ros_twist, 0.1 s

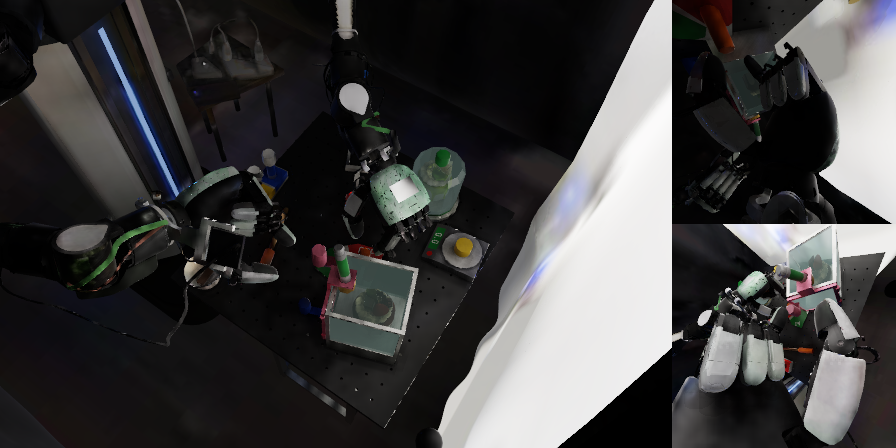R 475 -173 251, 56 9 -82, 25 -97 6, 37, tips 41 105 69, 45 41 75, 24 75 5, 38 75 -8, 53 71 -22. L 519 -2 70, -12 -70 -71, 98 -18 1, 30, tips 22 -101 76, 22 -44 77, 16 -73 12, 32 -74 0, 49 -73 -10. Camera 724 -396 902, -28 41 -87, 82 57 0

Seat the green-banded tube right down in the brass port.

right_twist: {linear: {x: 0.071, y: 0.066, z: 0.007}, angular: {x: -0.24, y: -0.05, z: -0.14}}
right_gripper: {position: 0.036}
right_thumb: {thumb_x: 0.000, thumb_y: 0.000, thumb_z: 0.000}
right_index: {index_x: 0.000, index_y: 0.000, index_z: 0.000}
right_middle: {middle_x: 0.000, middle_y: 0.000, middle_z: 0.000}
right_ring: {ring_x: 0.000, ring_y: 0.000, ring_z: 0.000}
right_little: {little_x: 0.000, little_y: 0.000, little_z: 0.000}
left_twist: {linear: {x: 0.000, y: 0.000, z: 0.000}, angular: {x: 0.00, y: 0.00, z: 0.00}}
left_gripper: {position: 0.027}
left_thumb: {thumb_x: 0.000, thumb_y: 0.000, thumb_z: 0.000}
left_index: {index_x: 0.000, index_y: 0.000, index_z: 0.000}
left_middle: {middle_x: 0.000, middle_y: 0.000, middle_z: 0.000}
left_ring: {ring_x: 0.000, ring_y: 0.000, ring_z: 0.000}
left_little: {little_x: 0.000, little_y: 0.000, little_z: 0.000}
